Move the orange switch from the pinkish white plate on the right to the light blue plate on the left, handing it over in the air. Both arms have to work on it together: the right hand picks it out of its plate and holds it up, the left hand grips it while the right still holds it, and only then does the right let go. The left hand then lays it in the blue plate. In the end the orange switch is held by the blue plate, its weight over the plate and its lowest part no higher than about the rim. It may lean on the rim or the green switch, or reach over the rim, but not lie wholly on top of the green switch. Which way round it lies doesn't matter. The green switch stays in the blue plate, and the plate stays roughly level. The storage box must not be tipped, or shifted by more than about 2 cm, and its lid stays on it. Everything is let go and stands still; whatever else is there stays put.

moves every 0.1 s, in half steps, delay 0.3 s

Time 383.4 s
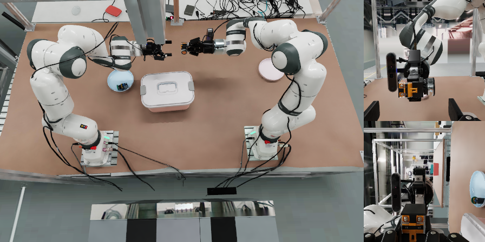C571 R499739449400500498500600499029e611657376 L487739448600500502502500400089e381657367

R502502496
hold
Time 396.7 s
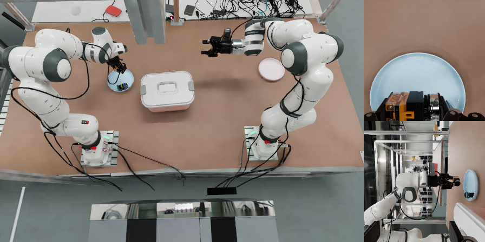C571 R524739449400500498500600499089e619653371 L391792443500600500592500460065e370650356

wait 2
L500522498
L500544496
L502568498
L502588502
L504592506
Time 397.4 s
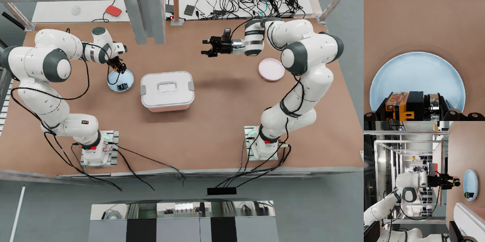C571 R524739449400500498500600499089e619653371 L391793442499600500592500460065e370650356

L503590510
L503574512
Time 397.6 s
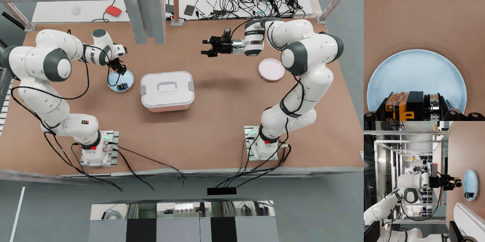C571 R524739449400500498500600499089e619653371 L391795442499600500592501460065e370650357

L503558514
L503542518
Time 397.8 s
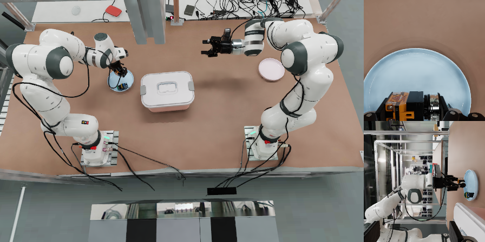C571 R524739449400500498500600499089e619653371 L391801441499600500592501460065e370652361

L505532520
L505524520
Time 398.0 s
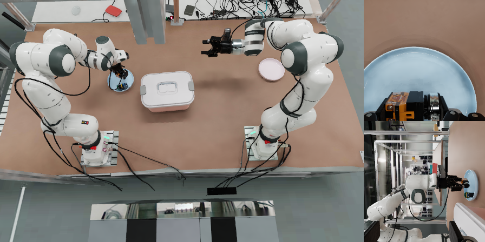C571 R524739449400500498500600499089e619653371 L391807440499600500592500460065e371654365

L505520520
L505518520
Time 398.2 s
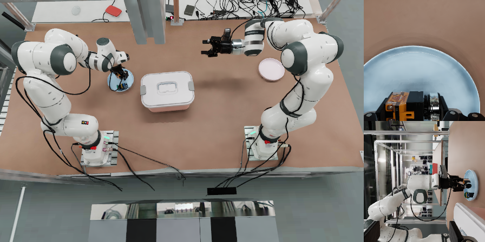C571 R524739449400500498500600499089e619653371 L391808440499600500592500460065e371655366

L503518518
L503518518
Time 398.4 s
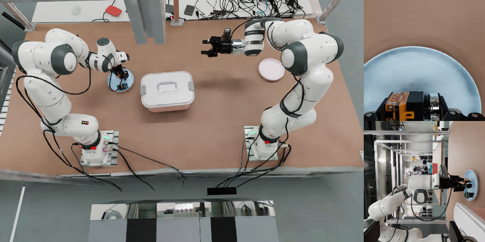C571 R524739449400500498500600499089e619653371 L391809440499600500592500460065e371655366

L503518516
L503514512500500498515
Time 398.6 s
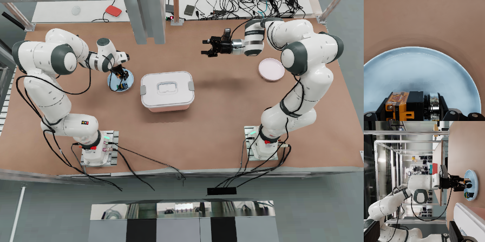C571 R524739449400500498500600499089e619653371 L391809440499600500592500460065e371655367

L502508506500500500515
L500502502500500500515
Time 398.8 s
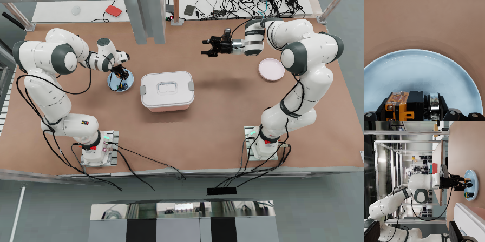C571 R524739449400500498500600499089e619653371 L391810441499600500592501460065e371656368

L500496500500500500510
L500494498
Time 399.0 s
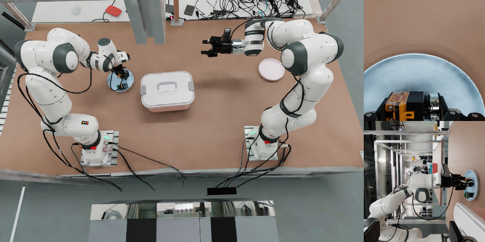C571 R524739449400500498500600499089e619653371 L391812443500600500592500460070e371657370

L498494496
L498494496
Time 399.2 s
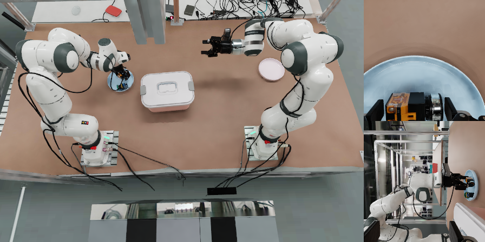C571 R524739449400500498500600499089e619653371 L391812443500600500592500460080e371658370

L498494494
L498494494
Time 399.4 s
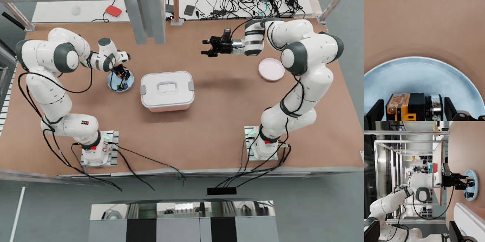C571 R524739449400500498500600500089e619653371 L391812443500600500592500460080e371658370

L498494494
L498494494
L498468494
L498440494
L498408492
L501384490
L503378488
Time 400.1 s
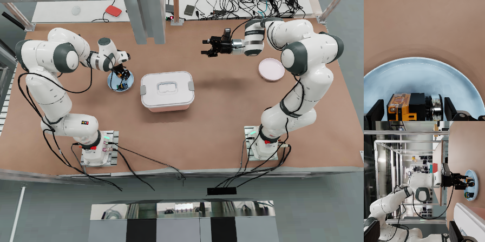C571 R524739449400500498500600500089e619653371 L391810444500600500592501460080e371657369

L501382486
L501422484
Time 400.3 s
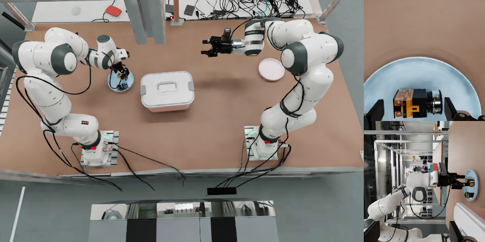C571 R524739449400500498500600500089e619653371 L391804444499600500592501460080e371654365

L501460484498504496500
L503492486496504494500
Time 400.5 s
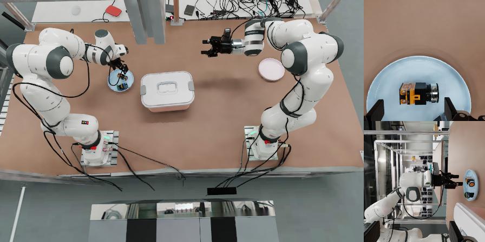C571 R524739449400500498500600500089e619653371 L391795445498600501592502461080e370651358

L503508488496504494500
L505512490496504494500
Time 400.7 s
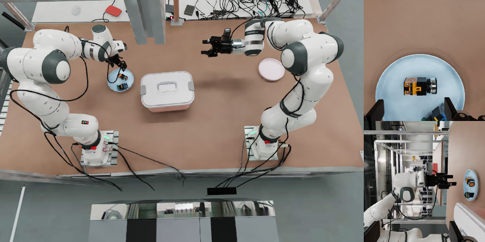C571 R524739449400500498500600500089e619653371 L391787444497600501592503461080e370648353

L504508494496504494500
L504506498498504496500
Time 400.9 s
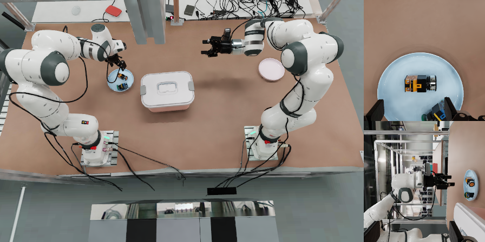C571 R524739449400500498500600500089e619653371 L391786443497600501592503461080e370648351

L504504500
L504504502
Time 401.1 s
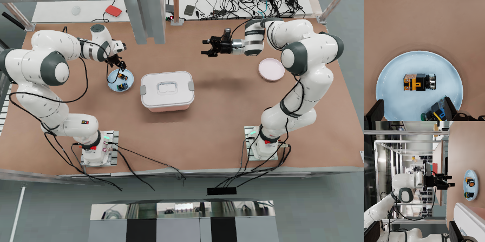C571 R524739449400500498500600499089e619653371 L391787443498600501592502461080e370648351

L504504502
L502504502
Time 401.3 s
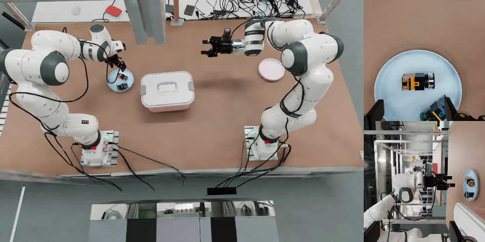C571 R524739449400500498500600499089e619653371 L391787442499600500592501460080e370648351

L500504504
L500502504
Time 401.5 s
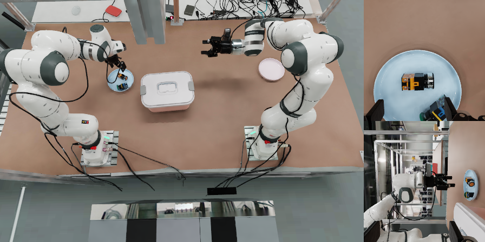C571 R524739449400500498500600500089e619653371 L391787442500600500591500459080e370648351

L500502504
L502500504
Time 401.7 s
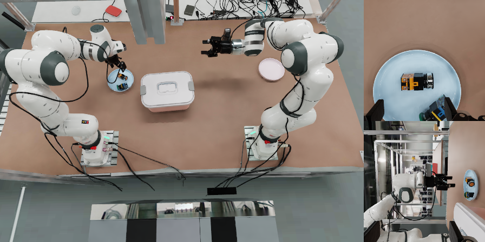C571 R524739449400500498500600500089e619653371 L391787442500600500591500459080e370648351

L502500506
L502500506
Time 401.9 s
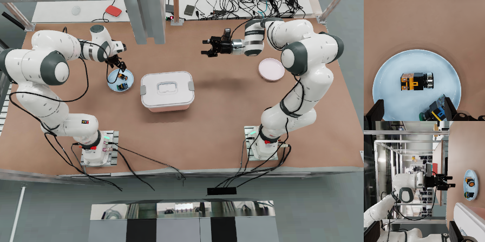C571 R524739449400500498500600500089e619653371 L391787442500600500591500459080e370648352

L500500504
hold
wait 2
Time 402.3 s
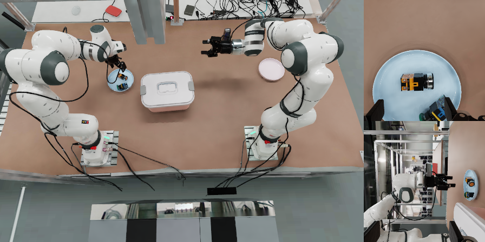C571 R524739449400500498500600500089e619653371 L391787442500600500591500459080e370648352

hold
hold
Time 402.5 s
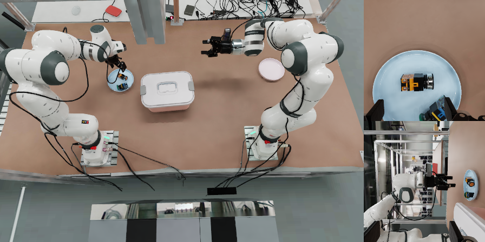C571 R524739449400500498500600500089e619653371 L391788442500600500591500459080e370648352

hold
hold
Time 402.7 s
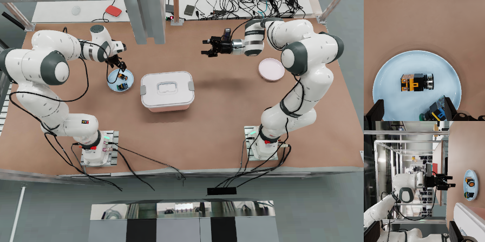C571 R524739449400500498500600500089e619653371 L391787443500600500591500459080e370648352

hold
hold
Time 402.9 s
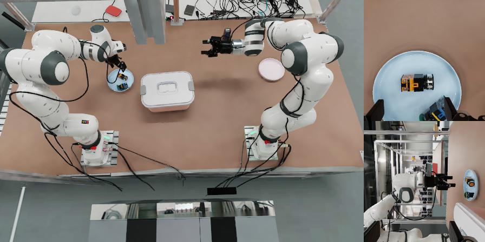C571 R524739449400500498500600500089e619653371 L391787443500600500591500459080e370648352

hold
hold
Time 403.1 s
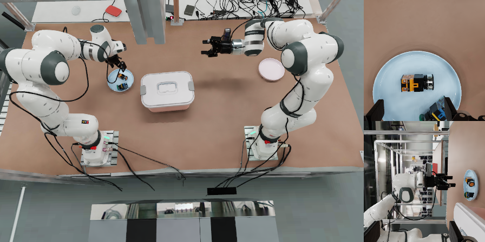C571 R524739449400500498500600500089e619653371 L391787443500600500591500459080e370648352

hold
hold
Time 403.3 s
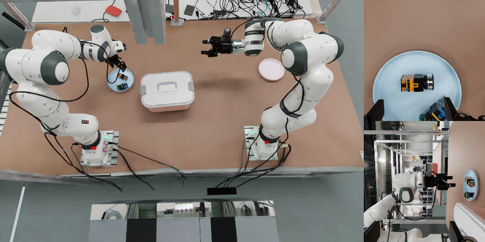C571 R524739449400500498500600500089e619653371 L391787443500600500591500459080e370648352

done
